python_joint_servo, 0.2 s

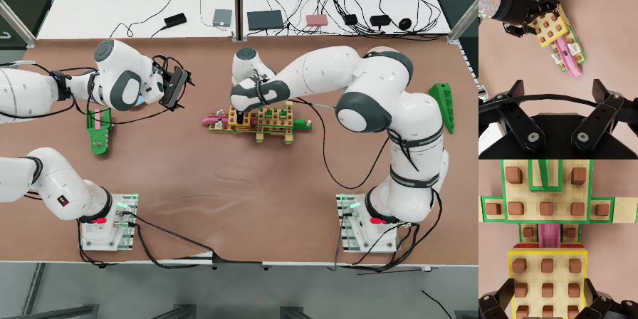R joints 55 33 -6 -103 9 139 138, 416 -9 79, -1 5 -100, -100 7 2, 88. L joints -45 -24 5 -154 -20 158 99, 366 183 282, 24 -44 -86, -76 46 -45, 88. Camera -268 -27 1087, 42 2 -91, 0 -100 -2
right.servo_j([0.962, 0.568, -0.103, -1.806, 0.156, 2.421, 2.402])
right.gripper.move(0.088)
left.servo_j([-0.791, -0.420, 0.081, -2.693, -0.350, 2.765, 1.731])
left.gripper.move(0.088)

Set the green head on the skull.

right.servo_j([0.964, 0.561, -0.103, -1.803, 0.154, 2.417, 2.404])
right.gripper.move(0.089)
